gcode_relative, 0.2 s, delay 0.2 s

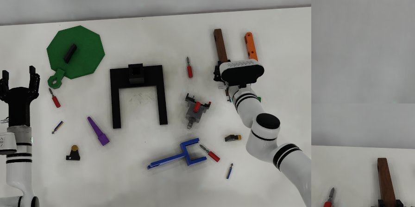R 519 -238 16, 76 4 -64, 5 -100 0, 20. L 489 300 148, 100 2 -1, 2 -99 14, 62. Camera 111 -3 1038, 29 -3 -96, -9 -100 0

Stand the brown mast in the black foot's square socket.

T1 G91 G1 X-7.2 Y4.8 Z16.4 A-1.8 B-2.5 C7.0 S0.0
